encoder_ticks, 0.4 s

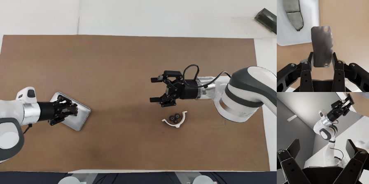R joints -5 12 16 -118 93 98 3, 540 -40 299, -5 100 1, -69 -3 -72, 88. L joints 9 -12 -15 -141 -35 129 -40, 471 316 132, 6 -39 -92, 87 -43 25, 42. Camera 472 11 764, 13 -2 -99, 1 -100 2
1987,2183,2234,708,3110,3167,2087,88,2151,1910,1881,448,1653,3521,1593,42

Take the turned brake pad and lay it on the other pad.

1980,2175,2230,698,3094,3150,2100,88,2202,1936,1800,427,1938,3586,1348,2
